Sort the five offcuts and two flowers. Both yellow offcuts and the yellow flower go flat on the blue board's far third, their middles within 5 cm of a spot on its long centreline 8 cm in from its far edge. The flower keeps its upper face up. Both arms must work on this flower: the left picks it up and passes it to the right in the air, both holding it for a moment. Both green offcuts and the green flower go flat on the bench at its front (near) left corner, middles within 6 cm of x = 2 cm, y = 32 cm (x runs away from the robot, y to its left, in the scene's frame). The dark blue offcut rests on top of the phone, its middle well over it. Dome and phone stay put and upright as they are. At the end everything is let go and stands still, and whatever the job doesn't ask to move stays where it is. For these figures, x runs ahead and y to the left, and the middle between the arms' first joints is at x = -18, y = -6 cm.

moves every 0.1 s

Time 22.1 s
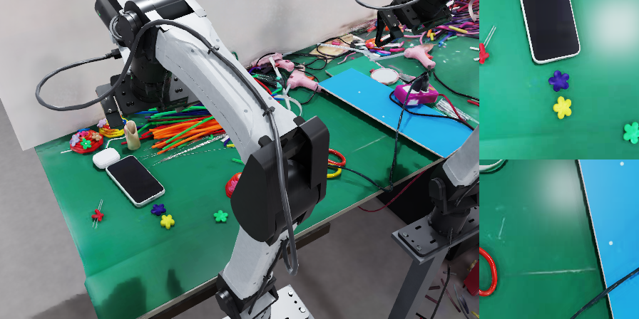C543 R580617464476588541587500549098 L461619400477589540588501547098

R488504498500500500495 L505511501497503499495
R477507495499500500495 L510523503494506498495
R466510493499501500490 L514532504491508498490
R462511493500503500490 L515533505491510499490
R463512494499505500493 L514532504491510500494
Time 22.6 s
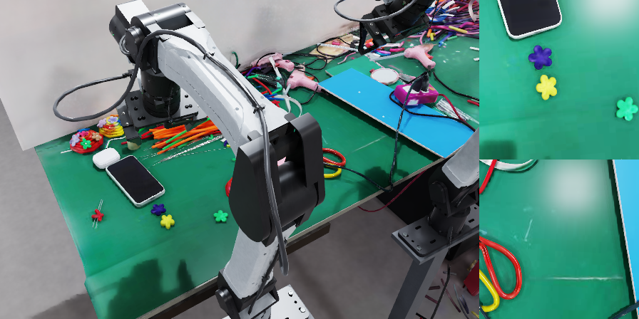C543 R568621460475588539584500555085 L466631401486594531592501539085

R464513495499507500490 L513533504491510500490
R463514496499508500490 L513533504491511500490
R462514495499507500494 L514535505490511499494
R475510498500507500500 L509525504493508500500
R474509498500507500490 L509526504492508500490
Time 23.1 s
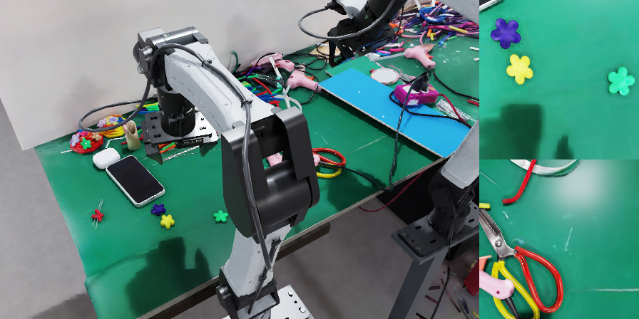C543 R554626457477590538584500553072 L473645401493598520596502526072

R469509497500506501495 L510528505492508500495
R460511495500505501494 L513536506490510499495
R471506498501506501500 L509527504492507499500
R471503499502506502495 L509526503493507499495
R466500499503506503490 L510528505493508500490
